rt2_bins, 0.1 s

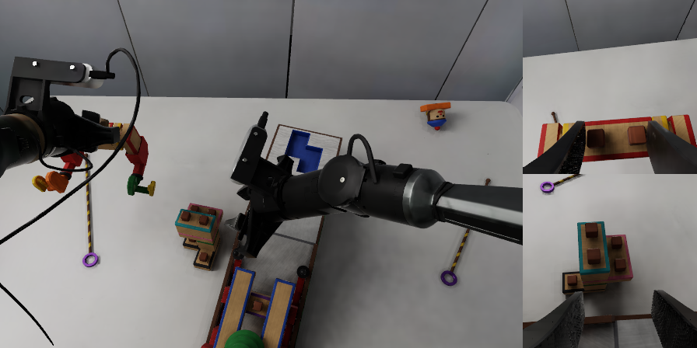R 273 44 141, 29 62 -73, 94 -34 8, 50. L 353 273 248, 76 -7 -64, -7 -100 2, 45. Camera -35 5 665, 58 1 -81, 1 -100 0

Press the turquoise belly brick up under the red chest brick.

0 128 134 125 130 129 131 121 130 136 129 128 127 134 172
